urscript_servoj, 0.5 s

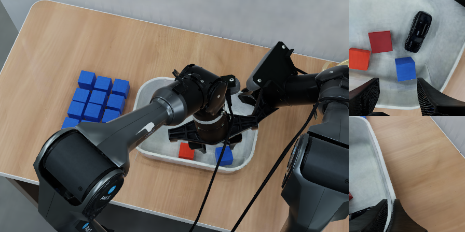R joints -10 111 -68 52 60 -105, 379 -50 68, 15 66 -73, 94 -33 -11, 10. L joints -30 92 -58 -11 57 -42, 249 -18 81, 1 -20 -98, 34 -92 19, 49. Camera -115 -28 959, 41 11 -90, 26 -97 0
servoj([-0.1796, 1.9419, -1.1902, 0.9003, 1.0409, -1.8330]) # right
rq_move(230) # right
servoj([-0.5243, 1.6025, -1.0145, -0.1981, 0.9934, -0.7376]) # left
rq_move(128) # left

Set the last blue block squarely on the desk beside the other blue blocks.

rq_move(242) # right
servoj([-0.5436, 1.6434, -1.0020, -0.1983, 0.9361, -0.7497]) # left
rq_move(129) # left
